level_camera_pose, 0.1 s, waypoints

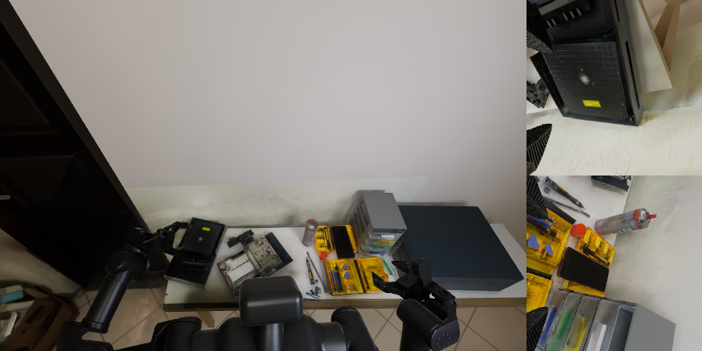R 450 951 390, -34 58 74, 91 1 41, 95. L -330 1027 548, 43 77 47, 18 -59 79, 79. Camera 1156, 0 74 67, 100 0 0
R612738348466558574591501541095 L418757387543577547518441579079

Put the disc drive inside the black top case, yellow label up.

L417758387543577547518442579080
